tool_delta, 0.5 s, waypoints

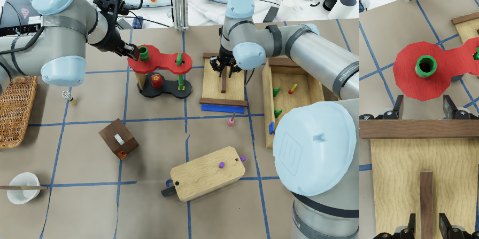R 147 761 540, 0 100 1, 99 0 -10, 34. L -184 564 481, 21 92 32, 90 -6 -42, 54. Camera 817, -4 91 41, 100 4 0

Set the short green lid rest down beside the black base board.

R500500500500500500499 L537504507501499517499
